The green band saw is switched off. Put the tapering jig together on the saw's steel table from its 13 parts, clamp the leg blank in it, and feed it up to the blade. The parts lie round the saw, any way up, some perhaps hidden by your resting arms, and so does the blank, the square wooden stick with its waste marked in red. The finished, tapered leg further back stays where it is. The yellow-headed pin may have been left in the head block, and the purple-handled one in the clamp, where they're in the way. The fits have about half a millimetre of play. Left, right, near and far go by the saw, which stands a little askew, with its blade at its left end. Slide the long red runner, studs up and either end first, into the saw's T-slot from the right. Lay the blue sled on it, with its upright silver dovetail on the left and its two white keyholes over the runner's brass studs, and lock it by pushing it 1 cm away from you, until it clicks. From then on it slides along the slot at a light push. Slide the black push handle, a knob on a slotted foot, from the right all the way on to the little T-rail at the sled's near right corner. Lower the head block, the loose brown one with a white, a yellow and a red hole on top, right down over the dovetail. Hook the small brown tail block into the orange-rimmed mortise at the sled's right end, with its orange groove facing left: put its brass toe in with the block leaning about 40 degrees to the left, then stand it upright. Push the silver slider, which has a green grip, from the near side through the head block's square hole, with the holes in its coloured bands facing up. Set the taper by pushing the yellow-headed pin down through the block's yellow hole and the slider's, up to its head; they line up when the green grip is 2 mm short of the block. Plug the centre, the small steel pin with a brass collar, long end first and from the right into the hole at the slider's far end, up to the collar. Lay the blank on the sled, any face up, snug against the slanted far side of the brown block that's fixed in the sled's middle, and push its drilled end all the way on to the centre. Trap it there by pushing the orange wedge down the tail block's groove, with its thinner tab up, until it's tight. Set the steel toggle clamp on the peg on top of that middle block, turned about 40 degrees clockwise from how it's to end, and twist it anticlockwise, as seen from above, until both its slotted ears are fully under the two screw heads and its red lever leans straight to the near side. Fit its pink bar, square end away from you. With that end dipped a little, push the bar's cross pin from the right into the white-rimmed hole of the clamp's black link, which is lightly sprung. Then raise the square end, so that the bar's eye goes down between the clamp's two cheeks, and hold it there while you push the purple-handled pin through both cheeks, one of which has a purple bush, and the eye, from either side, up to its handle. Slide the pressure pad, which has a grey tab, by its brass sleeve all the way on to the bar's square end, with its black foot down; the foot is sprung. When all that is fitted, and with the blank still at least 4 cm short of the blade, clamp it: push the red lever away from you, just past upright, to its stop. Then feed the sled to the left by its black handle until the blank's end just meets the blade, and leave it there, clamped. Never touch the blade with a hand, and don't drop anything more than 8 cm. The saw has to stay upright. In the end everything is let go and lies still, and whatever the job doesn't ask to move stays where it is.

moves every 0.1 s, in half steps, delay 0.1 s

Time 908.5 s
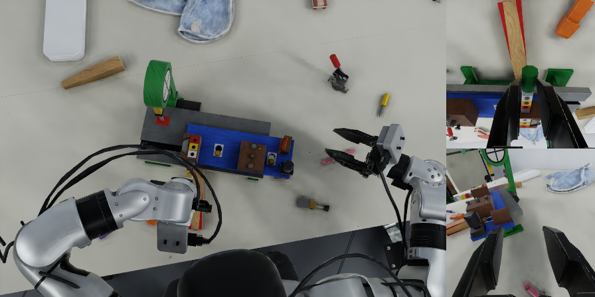C576 R554705306411513543545521587039e584693241 L487711282504596526401500515015e443659256

hold
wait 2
L502500509
L502500517
L503500515
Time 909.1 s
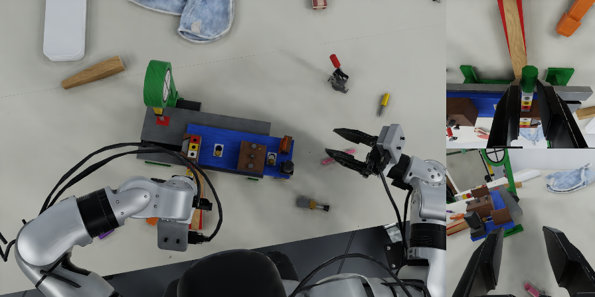C576 R554705306411513543545521587039e584693241 L487712284504596526401500515015e443660256

L501500513
L503498513
L503498515
L502498517
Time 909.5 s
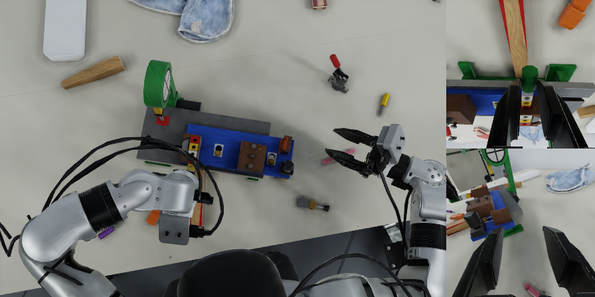C576 R554705306411513543545521587039e584693241 L487712286504596526401500515015e445660257

L504500517
L503500515
L502498509
hold
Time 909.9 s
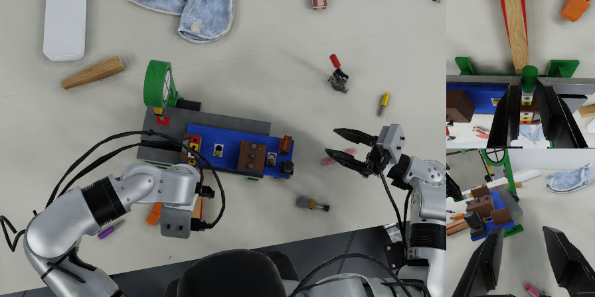C576 R554705306411513543545521587039e584693241 L487712288504596526401500515015e446660259

hold
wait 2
L502500509
L503500515
L503498515
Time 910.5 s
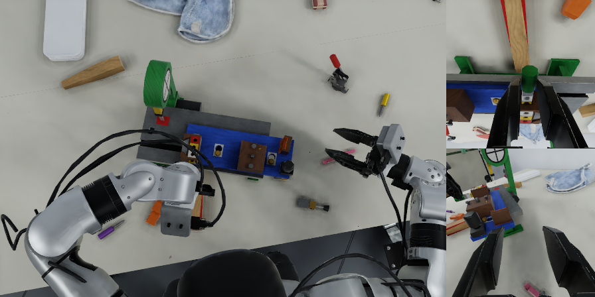C576 R554705306411513543545521587039e584693241 L488712289504596526401499515015e446660259

L501498513
L503500515
L503500515
L502498517
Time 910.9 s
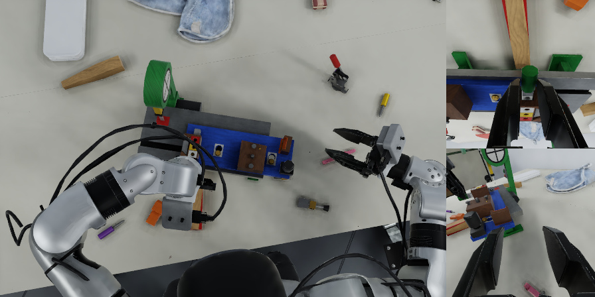C576 R554705306411513543545521587039e584693241 L488712292504596526401499515015e448660260

L502498517
L503498513
L501500506
L502500502
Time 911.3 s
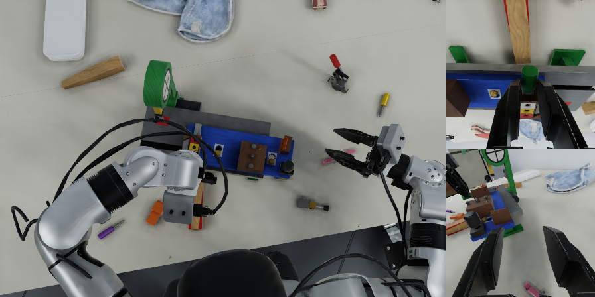C576 R554705306411513543545521587039e584693241 L488712294504596526401499515015e449660261

hold
hold
R520508511497520495500 L500498500500500500514
R539514519492540492500 L500498500500500500513
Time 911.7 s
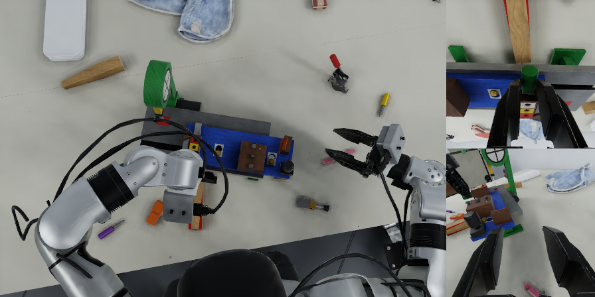C576 R555706306412514546548521585039e584692239 L489712294504596526401499515020e449660261

R553516528487560487500 L500488498500500500508
R556514535487572487500 L499478496
R555516537485578484500 L498470489
R556516535485578484500 L499468487
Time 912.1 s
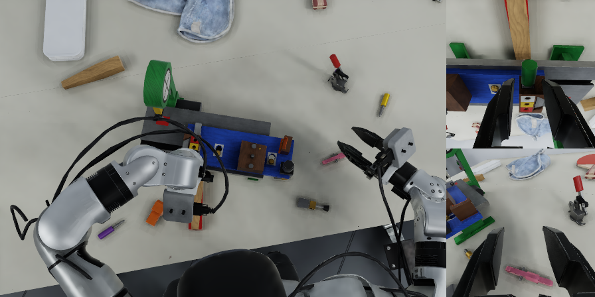C576 R566710311440528575580521556039e585691232 L488709294503596527401499516027e448658260

R554518533483578484490 L471472473
R555524531483580484490 L443476460
R555532529481580483485 L405488456
R553536526481580483490 L389502456
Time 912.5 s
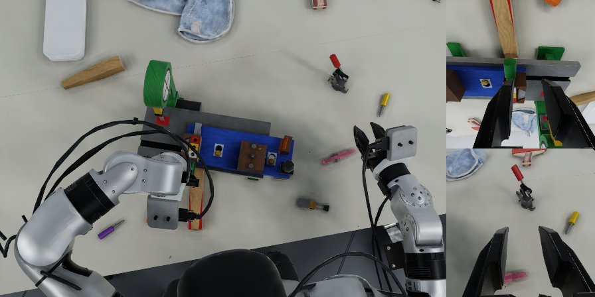C576 R575714316486540590598515509025e582695232 L478704289503596528401499513027e442656253

R552550522479576483493 L373516465498506500500
R551558520477574483500 L371522473498508502500
R544562516481558485500 L379518481500506502500
R539564511485544486500 L385514482
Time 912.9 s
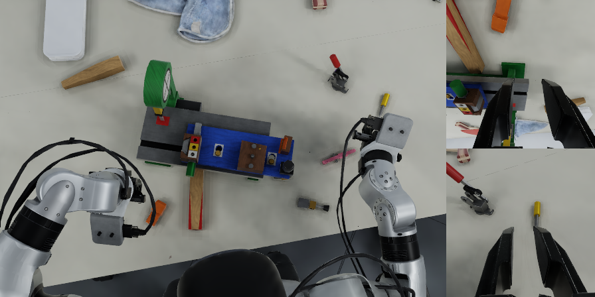C576 R582721321527549583594506465018e577701239 L456707284505596526401501515027e433658241

R524542503490524490500 L428506490
R510518502495510495500 L464500498
L494496501
L496500499
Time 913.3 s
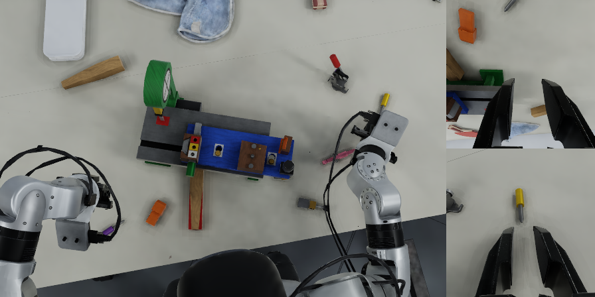C576 R585727321537552576589501455018e573704243 L447708283504596527401500516027e431660237

R497498503
R497496503
R497498503
hold
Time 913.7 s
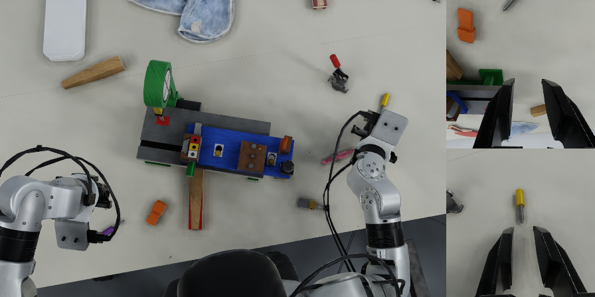C576 R585727321537552577590501455018e573704243 L447708283504596527401500516027e431660237

hold
hold
hold
R504506509500496498500
R508512518502494498500
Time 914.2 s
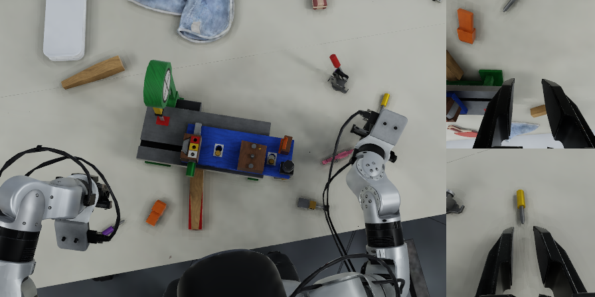C576 R585727321537552577590501456018e573704244 L447708283504596526401500516027e431660237

R509512523502494498500
R509504516
R508502512
R508504512
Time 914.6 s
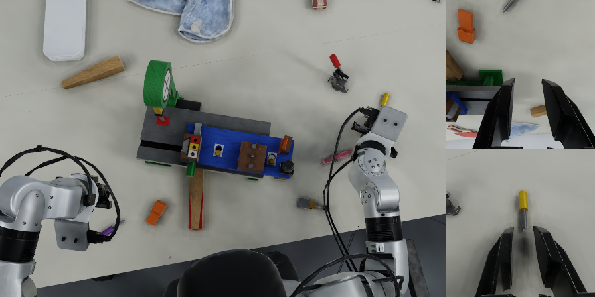C576 R586729324536552578591501458018e573704245 L447708283504596526401500516027e431660237

R509502514
R509502514
R509502514
R507502514
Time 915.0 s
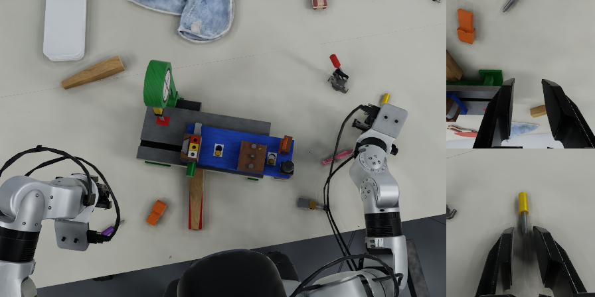C576 R587730326535552578591501458018e573704247 L447708283504596526401500516027e431660237

R506500510500498500482
R503498505500498500482
R502498500500498500494
R500498500500500500495
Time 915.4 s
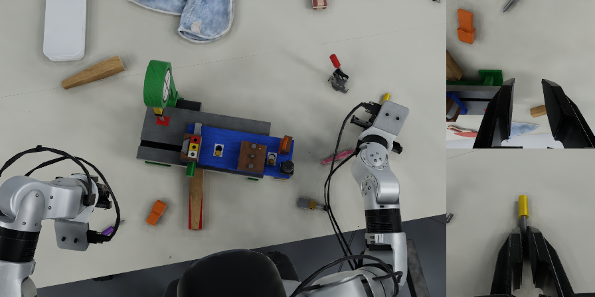C576 R588731327535552578591501458005e572703248 L447708283504596526401500516027e431660237

R500498500500500500495
R500498500500500500495
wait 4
R502490500 L518500500500496482500
R502482500 L539500501502492464500
R500476500 L549498503498482444500
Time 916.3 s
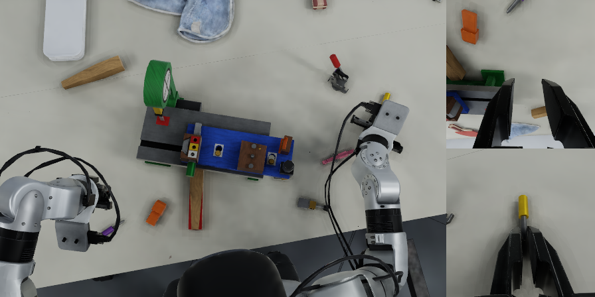C576 R588729327535551578591500459005e573703248 L449709282512596526401509513027e431660236

R500474500 L551492503495474433500
R476460486508490500495 L547490502487466429500
R453446473517478498495 L541488499483462431500
R419428457531460497495 L537490498476460433500
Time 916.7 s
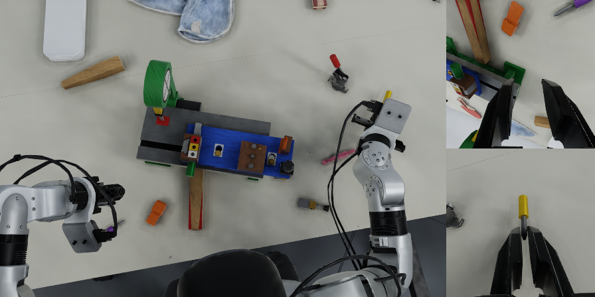C576 R585724325532549581593500464005e575702244 L456708282543587524411546493027e430662234

R398418450540448497495 L533490497472460434500
R385412445543440500495 L531490497465460437500
R381412444543436500495 L532490495463460438500
R380420440536432502495 L528490494458460441500
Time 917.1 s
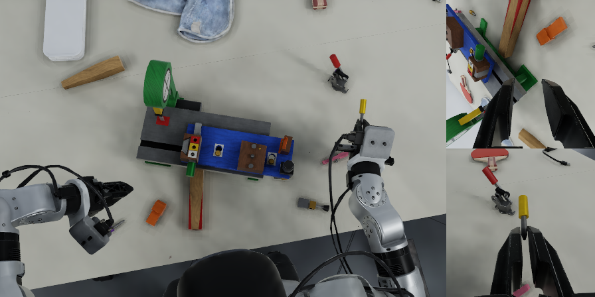C576 R567712315501530595600503498005e578699230 L461707281566572522438569462027e430664235

R379426436530430503495 L526490496456458441500
R378434431520430504495 L521492497451458444500
R379438429515430507495 L523492499451460446500
R379448427506432510495 L521492497446462447500
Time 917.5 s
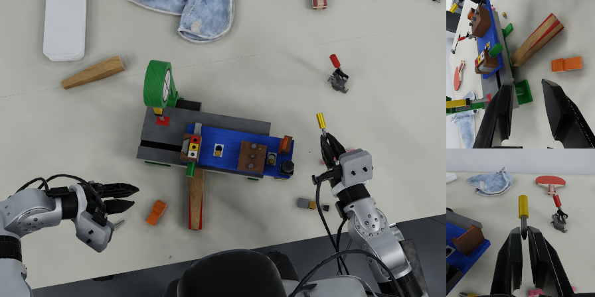C576 R546700304459517590591502541005e581694222 L464707279581555523473568432027e430666235

R380458424497434514495 L521492499446462447500
R376470421490438516495 L519494498442464448500
R376484421483442519495 L517496498442464448500
R375504420479448522495e503512550 L517494498440466447500
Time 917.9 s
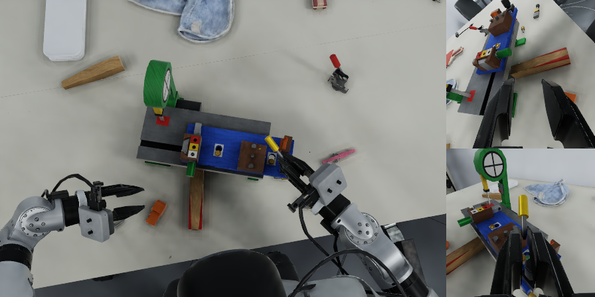C576 R524694292427513567568509573005e583692226 L468706279590537525507545411027e430667234

R376522421475452521495e490530555 L517496496440470449500
R387550429473462519495 L517496498438472449500
R397570438476468517495 L517498496438474449500
R426580455482480508495 L517498496438476447500
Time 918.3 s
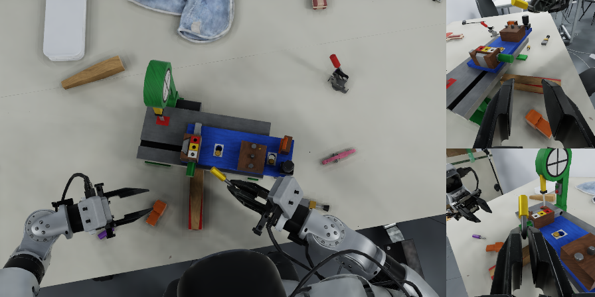C576 R504699281411509545545526585005e580698233 L472705278593519531530505405027e429669232

R446574465487486501495 L517498496439480445500
R472542479494492501495 L519500496439482445500
R486520489 L524500495439484443500e498522489
R494504492 L526502496441486442500e498528489
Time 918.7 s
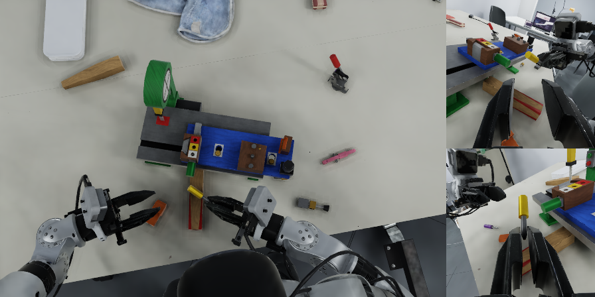C576 R497708278409511539540530586005e575703233 L475706277592502538536461415027e429671231

R495500495 L529496498446488439500
R495498495 L534492506452492440500
R495498495 L536494504456494441500
R497500495 L536488512470496452500
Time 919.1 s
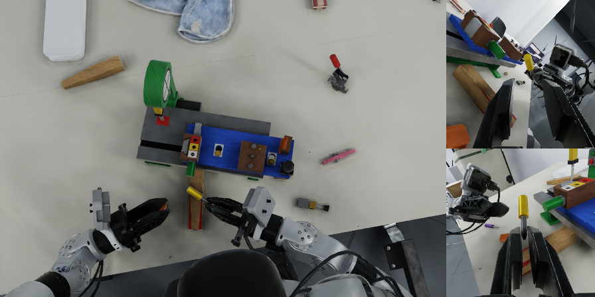C576 R497708277408511538540531586005e575703233 L480708275586484548520424438027e430679227

Re506494508 L531484515484498463500
Re506494508 L520486511492502480500
L509492504496502491500
L504496501
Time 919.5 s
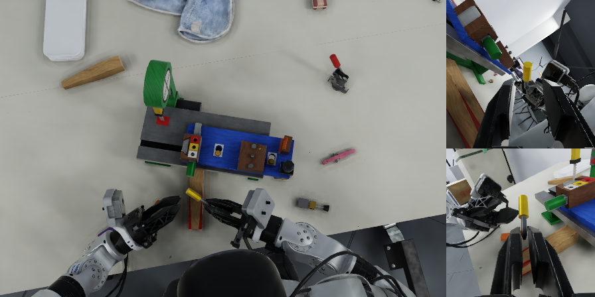C576 R497708277408510538539530587005e575703233 L484707277583475550509418444027e431686224

L503498497
L503500497
L505500497
L505498497
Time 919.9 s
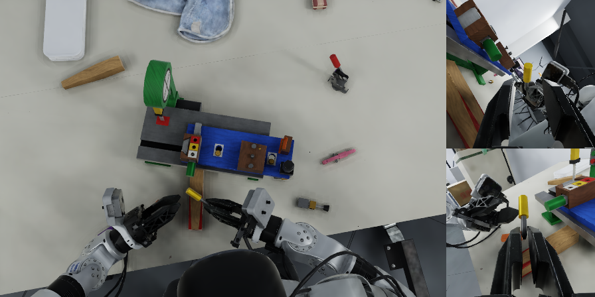C576 R497708277408510538540531586005e575703233 L484707278582475551509418444027e431686224

L503498497
hold
hold
hold
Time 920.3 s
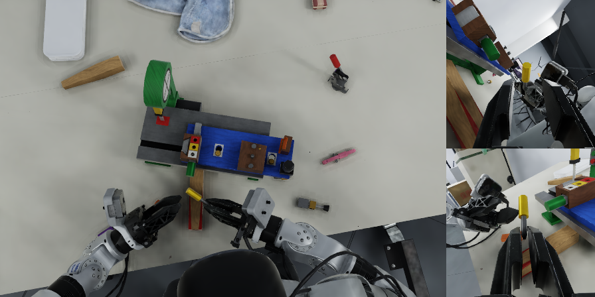C576 R497708277408510538540531586006e575703233 L484706277582474550508417444027e431686224

L511498507
L520496513502500500500
L525494516
L518494512
L514494509e508520492
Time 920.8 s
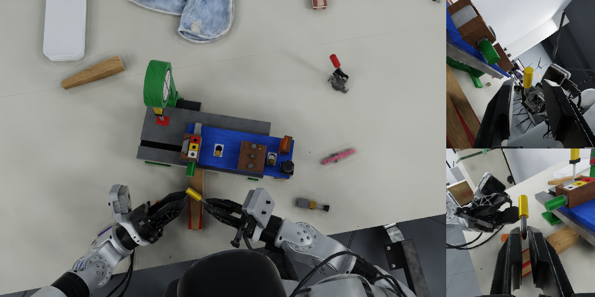C576 R497708277408510538540531586006e575703233 L487706280582474551508417445027e432688225

L515494507e509524488
L515490507
L514488511507502504500
L514492509
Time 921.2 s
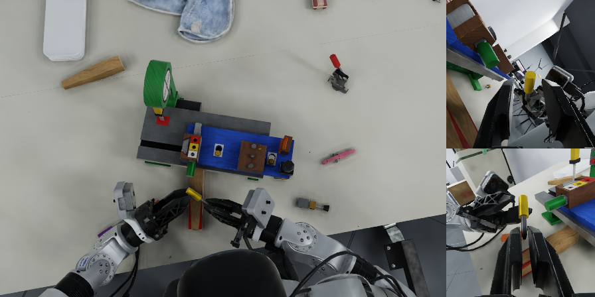C576 R497708277408510538540531586006e575703233 L489705281582474551508417445027e433691224

L514492509
L509494506502500500472e506514493
L506496501502500500472e506512491
L502496500504500501487
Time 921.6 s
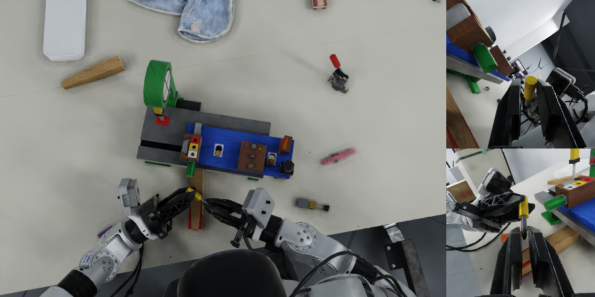C576 R497708277408511539540531586005e575703233 L491705282582473551508417445010e434692224

L502496502503502503490
L502496500503500503490
L502498500502500500490
hold
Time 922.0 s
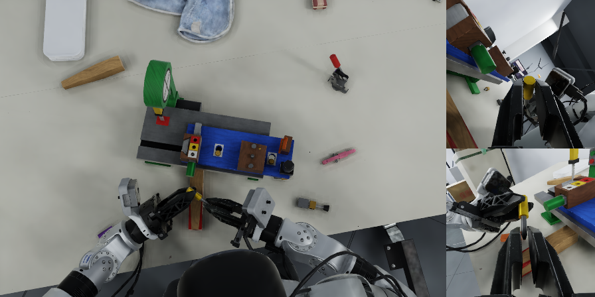C576 R497708277408510539540531586005e575703233 L491704282582474551508417444010e434692223

hold
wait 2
R500500500500500500514
R500500498500500500513
R500500500500500500509
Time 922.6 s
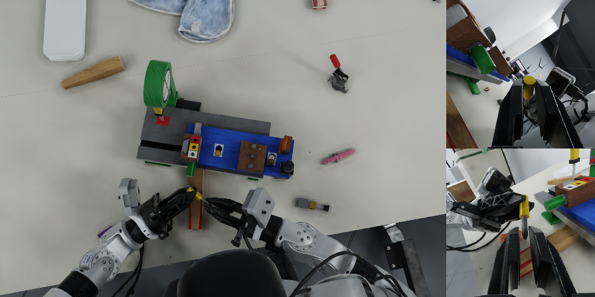C576 R497708277408511538539531587016e575703233 L491704282582473551508418443010e434693223

hold
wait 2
R511500498
R520498494
R522496493
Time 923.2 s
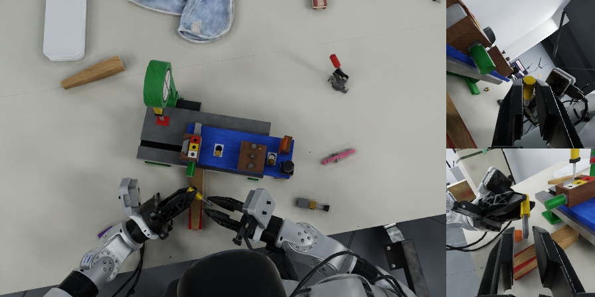C576 R498709276408511538540531586017e576702233 L491704282582473551508418443010e434693223

R513494495
R513494497
R515496495
R518496494
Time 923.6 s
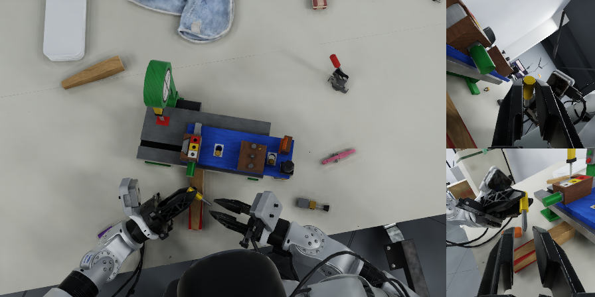C576 R501708275408511538540531586017e578700230 L491704282582473551508418443010e434693223

R516496493
R513496495
R509496498
R504498499e509490506
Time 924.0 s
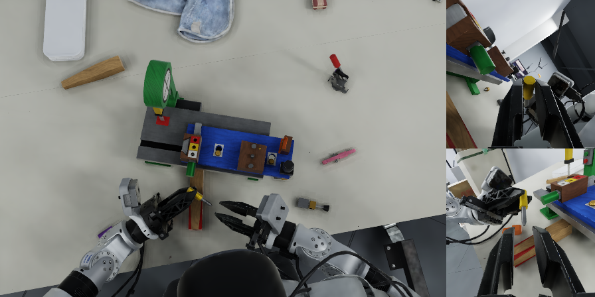C576 R503707275408510538540531586017e580698229 L491704282582473551508418443010e434693223

hold
hold
hold
hold
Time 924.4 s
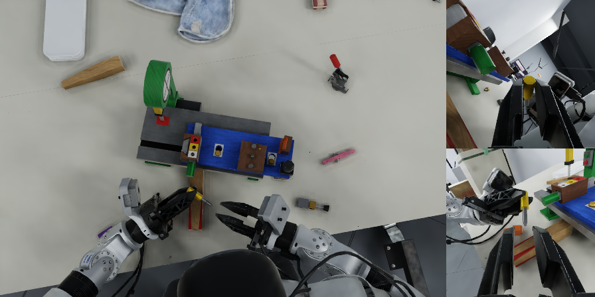C576 R503707274408510538539531587017e581697230 L491704282582473551508418443010e434692224

hold
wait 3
R523474509 L498476510509500516490
R543448518498502500500 L494452519520498531490
R574426535496506499500 L496442534532496550490
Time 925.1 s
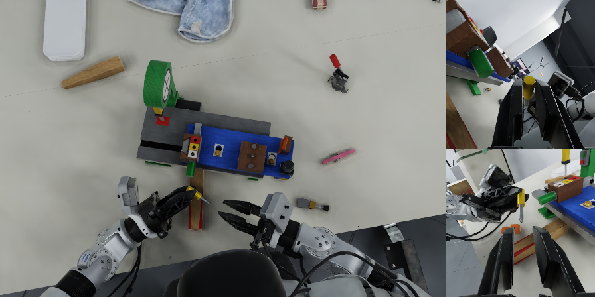C576 R507705276409513538541531586017e584691230 L490701284584478550515422440010e433689225

R591416549496508501500 L502448544538496560490
R608428566495512503500 L505460550540494567490e494470525
R614438577499514504500 L502472554540492569490e498478528
R622464587500516502500 L501480558542492569490
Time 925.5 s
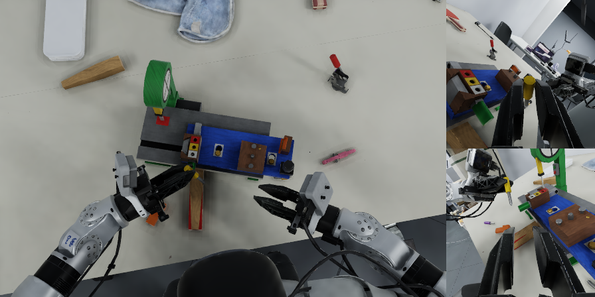C576 R525696284411517542545537581017e590675230 L491693292587500549542448425010e430682229

R623482590498514498500 L501484560544492569490
R621514589495514495500 L498500555539492562490
R619536589493514494500 L497512551533492555490
R601556578495512497500 L495524540523492542490
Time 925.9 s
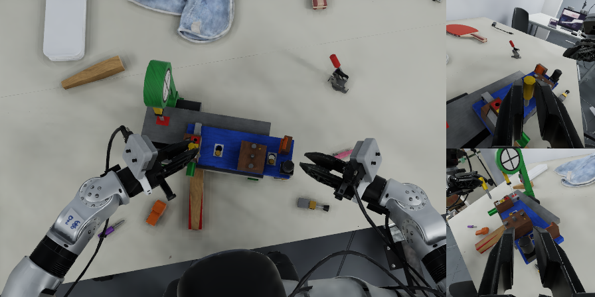C576 R544696298414519547550538578017e590672234 L492691300583520553556486418010e431679235

R586572565493512496500 L493526531518492531490
R556556535495508497500 L491518521511494517490
R532538511495506495500 L495504513506496508490
R515514499 L496494509505498503490
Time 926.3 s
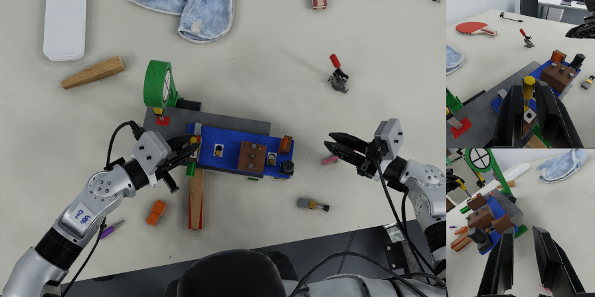C576 R554706306416521550554541574017e590676240 L492695303579527556558498419010e432679238

R509498504 L498492508
R507496506 L498492508
R507494506 L496492507
R505494505 L496494507
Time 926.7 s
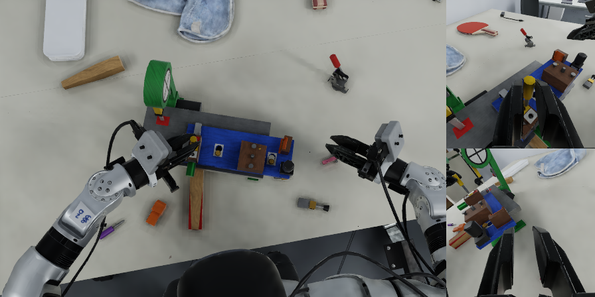C576 R554706306416521550554540573017e589676240 L491695304578528556558499419010e432679238

R503496505 L499494506
R503500503 L499494504
hold
hold
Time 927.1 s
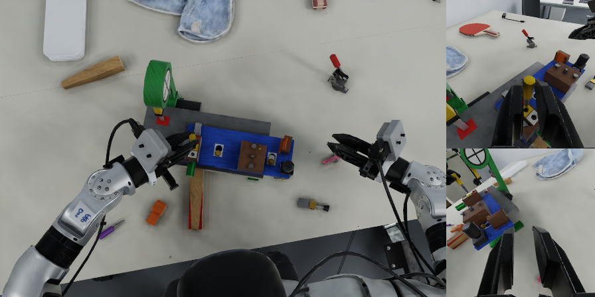C576 R555705306417521551555539574017e589676240 L491694304578527557559500419010e432679238

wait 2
L498504500
L498506498
L498508498
L498508498498500502490
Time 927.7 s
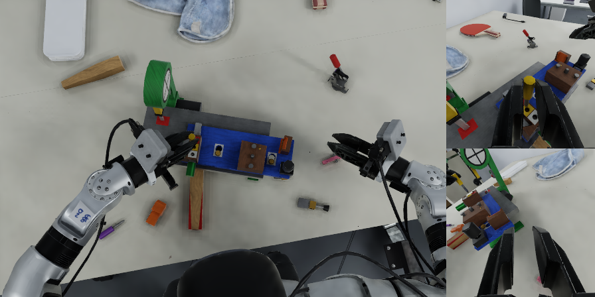C576 R555705306417521551555539574017e589677240 L491695304578527557559501419010e432679238

L498506498
L498506498
L498506498
L500506498
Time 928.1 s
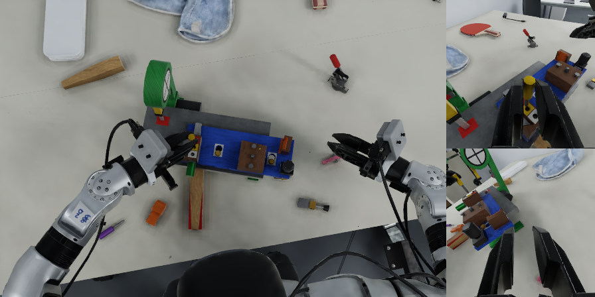C576 R555705306417521551555539574017e589677240 L491695304578527557559501419010e432679238

L498506498
L500504498
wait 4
L500504498
L500506498
L500508500
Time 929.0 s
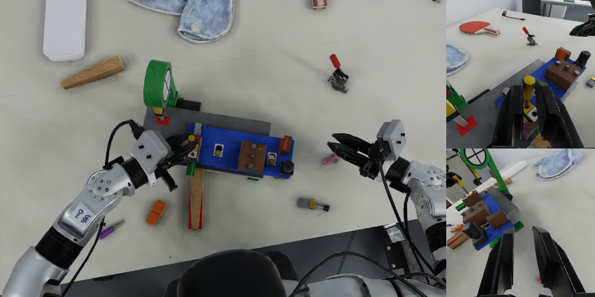C576 R555705306417521551555539574017e589677240 L491696304577528556559500419010e432679238

L500508500
L500508500
L500508500
L502506500
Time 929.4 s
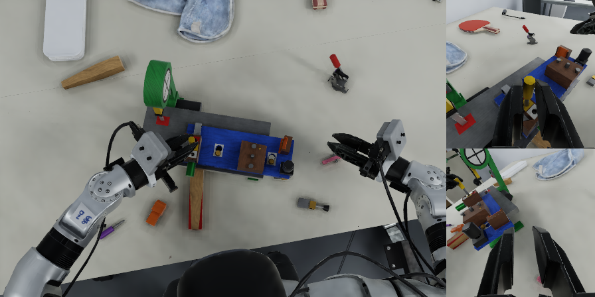C576 R555705306417521551555539574017e589677240 L491697304577528557559500419010e432680238

L500504500
hold
hold
hold
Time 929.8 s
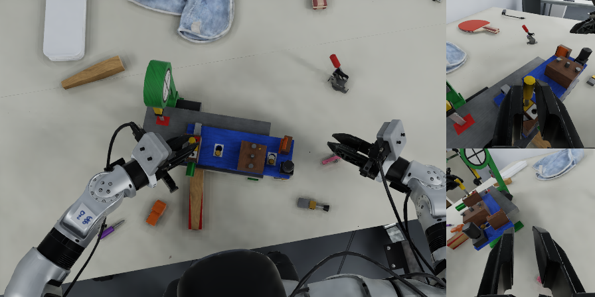C576 R555705306417521551555539574017e589677240 L491698304578528557559500419010e432680238

L500506502
L500508500
L500510500
L500508500
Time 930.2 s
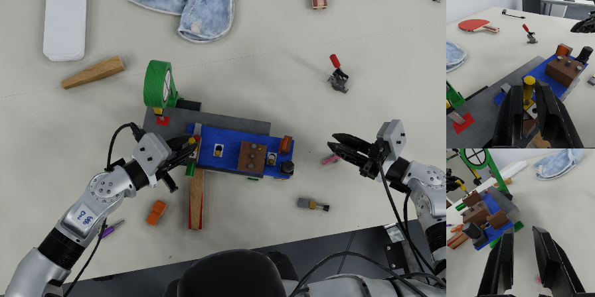C576 R555705306417521551555539574017e589677240 L491699304578528557559500419010e432681238

L500510500
L500508500
L500506500
hold
